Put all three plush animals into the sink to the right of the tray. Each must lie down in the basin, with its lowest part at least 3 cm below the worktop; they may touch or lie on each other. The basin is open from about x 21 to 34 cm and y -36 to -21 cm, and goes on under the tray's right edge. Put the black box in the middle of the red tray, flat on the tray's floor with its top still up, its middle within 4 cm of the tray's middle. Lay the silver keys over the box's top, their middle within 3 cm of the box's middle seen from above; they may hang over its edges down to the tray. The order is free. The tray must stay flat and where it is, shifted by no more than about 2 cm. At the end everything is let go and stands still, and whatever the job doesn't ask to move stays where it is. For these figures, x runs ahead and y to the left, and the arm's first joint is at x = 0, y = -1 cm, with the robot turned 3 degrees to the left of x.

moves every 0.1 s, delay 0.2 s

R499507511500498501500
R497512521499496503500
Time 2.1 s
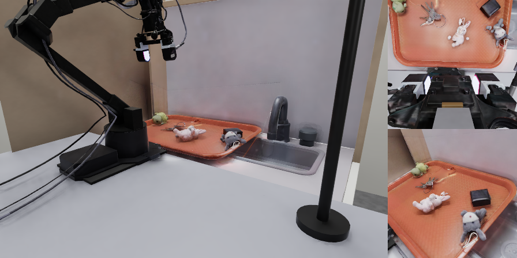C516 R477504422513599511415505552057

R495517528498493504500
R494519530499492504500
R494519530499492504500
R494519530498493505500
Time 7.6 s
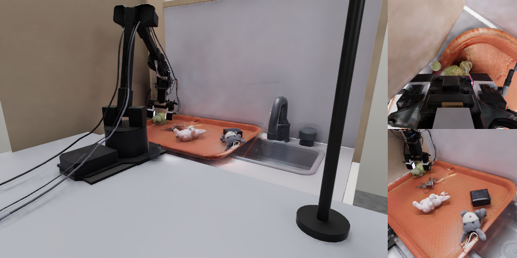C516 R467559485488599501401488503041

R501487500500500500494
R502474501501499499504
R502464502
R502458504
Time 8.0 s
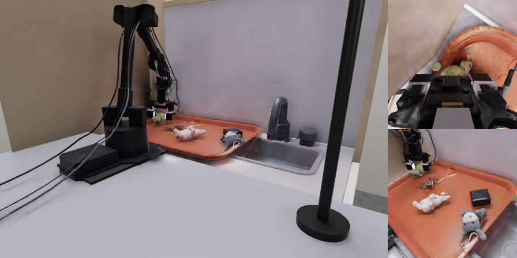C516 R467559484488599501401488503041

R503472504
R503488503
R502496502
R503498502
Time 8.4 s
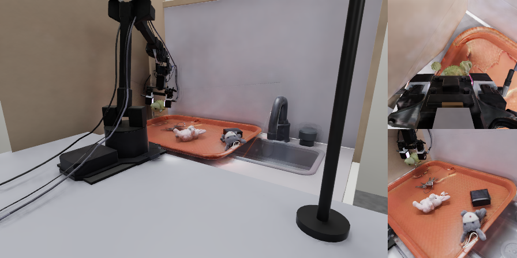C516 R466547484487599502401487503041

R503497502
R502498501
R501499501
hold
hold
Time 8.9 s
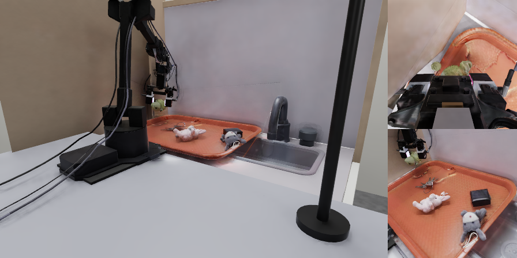C516 R467546484488599502401488503041

R509500490
R518500480499501499500
R520499473
R524498469499502499500
R523498469498502498500
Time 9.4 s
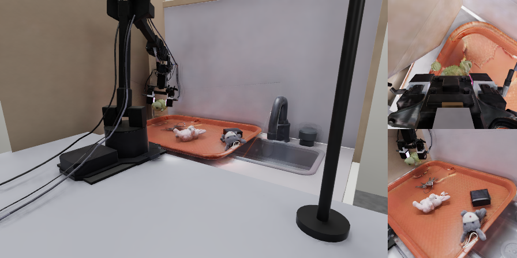C516 R468546482489599502401489503040

R521498470
R520498468498501499500
R520498466497502499500
R512499479
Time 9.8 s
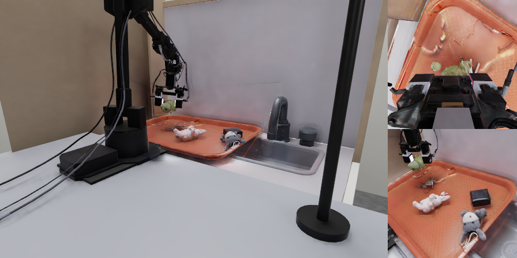C516 R479545469491600499401491505040

R512499480498501500500
R516499473498500499500
R520498467498502499500
R521498468498502499500
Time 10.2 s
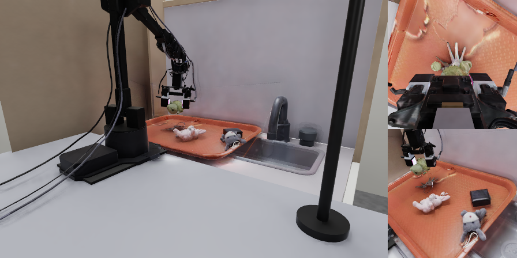C516 R485544461493600498400493507040

R521499469498501499500
R520499469498502499500
R521500469497502499500
R521500470
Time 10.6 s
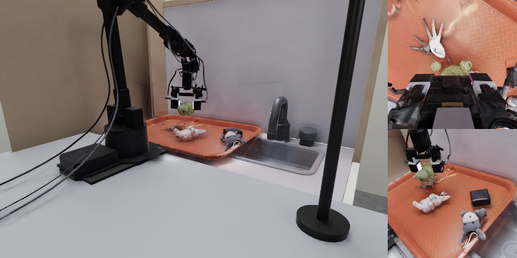C516 R495543449496600496400496509040

R523501472498502499500
R526502474499502498500
R526503474499501499500
R526503474498502499500
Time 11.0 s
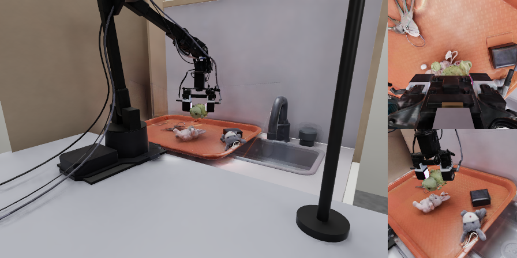C516 R503542439498600493401499511040

R526503475
R527503476498501499500
R528503475498502498500
R527503476
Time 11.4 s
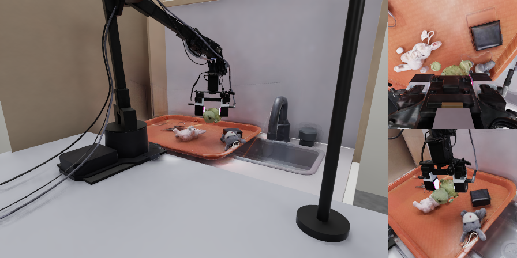C516 R514543427498599490401499512040

R527503476499501499500
R528503475498501498500
R528505476
R528506476498501499500
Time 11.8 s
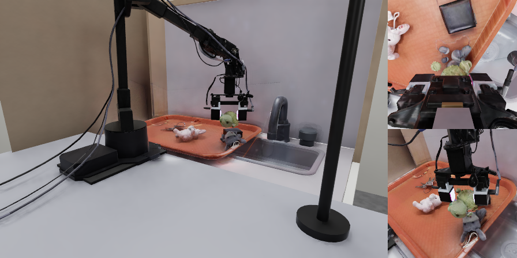C516 R524544420499599488401501514040

R528508478498502499500
R529509480499501499500
R530512482498501499500
R530514482498501498500
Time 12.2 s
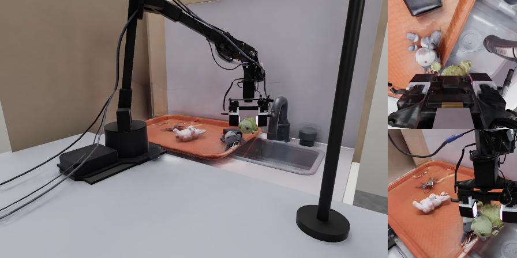C516 R537546410501599485401503516040

R529517485
R528518487499501499500
R522524489498500499500
R517529491
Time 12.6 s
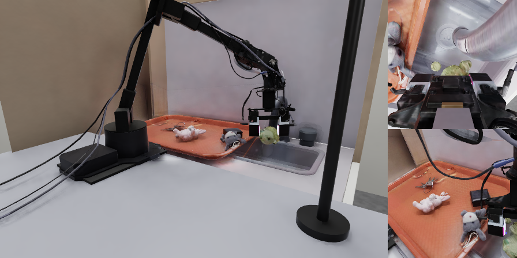C516 R548551405503599483402506517040

R506531493499501501500
R497531494
R496520495
R495517496
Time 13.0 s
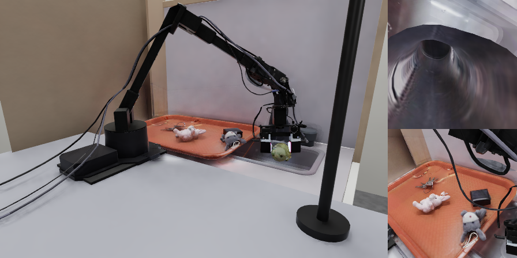C516 R555562402505598481402508516040

R494520497
R493520497
R494514497
R496510497
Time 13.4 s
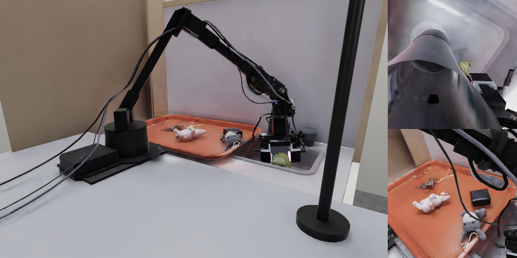C516 R555567401506598481402509515040

R496511497
R495512498
R495512498
R495511498
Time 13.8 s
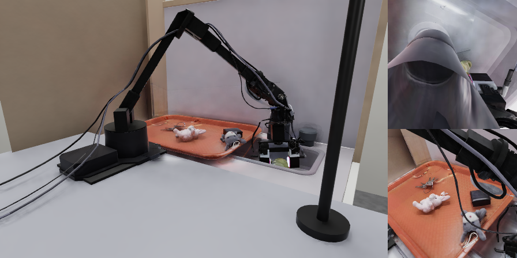C516 R555572401506598481402509516040

R496510497
R496510497
R496507498500501501514
R496504498500501501512
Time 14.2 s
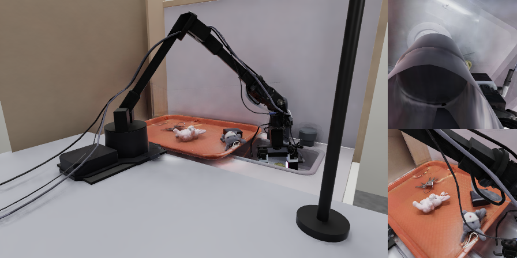C516 R554575401505598481402508515040

R496503498500501501506
R497503498
R497503498
R498502498
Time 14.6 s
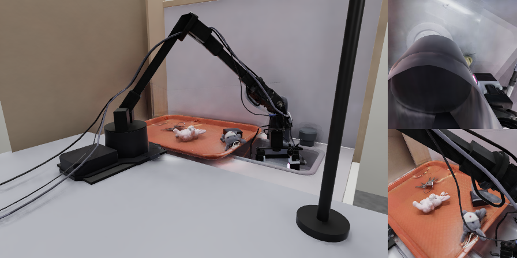C516 R554576401505598481402508516051

R499502498
R499501499
hold
hold
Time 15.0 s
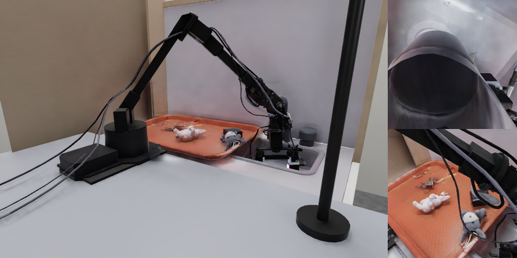C516 R553576400505598481402508516051

hold
R499488505501499500500
R498475510501498501500
R503471505502498499500
R509470497503500497500
R509472492503498497506
R510470490504496496506
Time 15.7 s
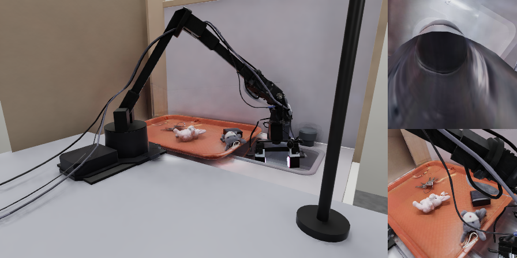C516 R553570400504598481402507516051

R502470493505496495500
R493472498505496495500
R482474510504494496500
R472477518504493497500
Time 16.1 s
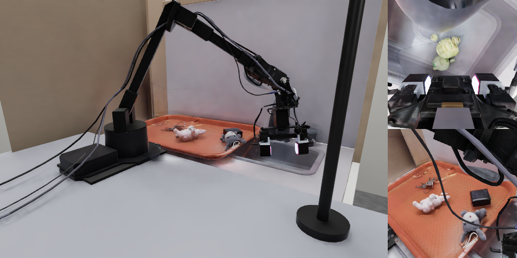C516 R555561396509598484401510511056

R469480521505493497500
R471482521505494496500
R483489516503496498500
R483492516503496498500
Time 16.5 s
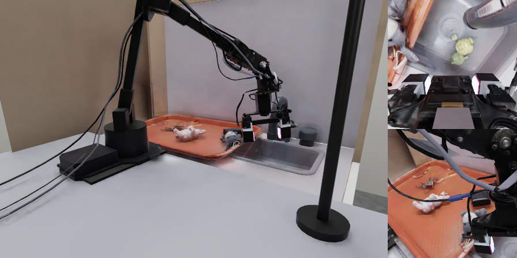C516 R545552398512599489401513505056

R477493520504495498500
R483494516503496499500
R487495516503497498500
R485498518504498498500
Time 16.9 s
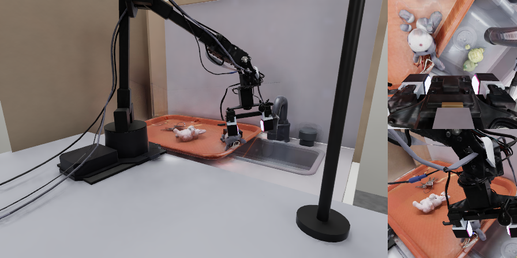C516 R535548405515599493401515499056

R483498519504498498500
R491497513503498498500
R493497510
R492498511503499499500
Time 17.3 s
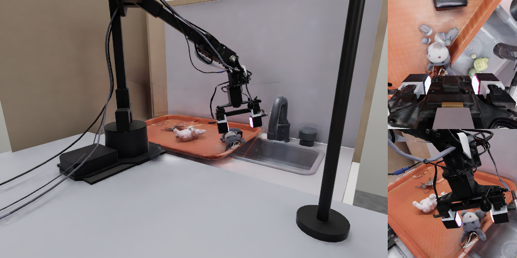C516 R530548410517598496402517494056

R492498512503498499500
R493498511
R494498510
R494499509502499499500
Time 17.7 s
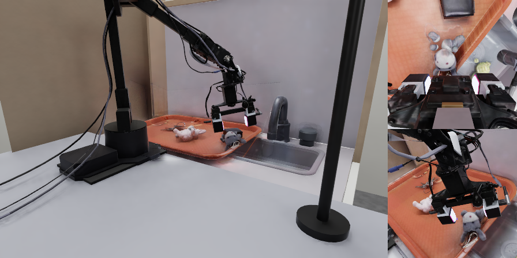C516 R527548412518598498402518493056

R494498509503499499500
R494498509
R497497507
R499498505
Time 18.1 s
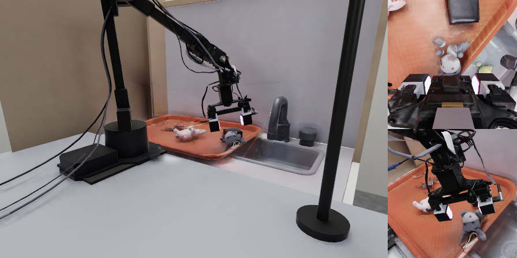C516 R525548414518598499402518492056

R499498504
R499498504
R499498504
R499498504
R500499502
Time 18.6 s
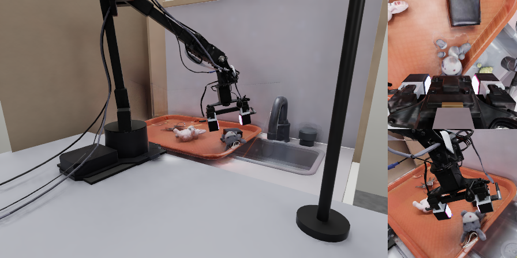C516 R524548415518598499402518492056

hold
hold
hold
R502509500499499500500
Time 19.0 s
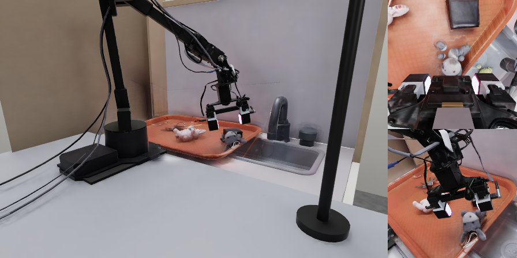C516 R524548416519598501402519493056

R503520499
R502524497
R502525494498501502500
R503519495
R502515497
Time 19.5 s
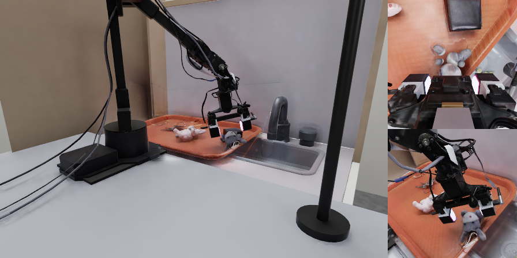C516 R525553416520598502402520492056

R501509497499499501494
R499504497499499501494
R500502498499499501488
R500502497499499501488
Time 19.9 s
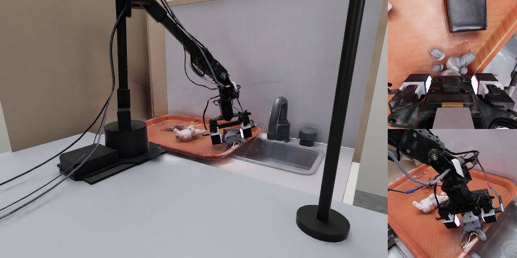C516 R526558417520598502402520493053

R500502497499499501488
R500501497499500500488
R500501498499500500488
R501501498499499500488
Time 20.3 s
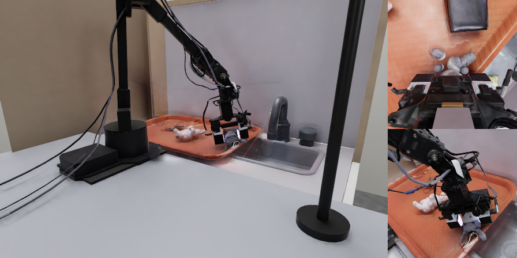C516 R526558416519598502402519493037

R500500499499500500488
R500500499499500500488
R500501499499499500494
R500500500500500500494
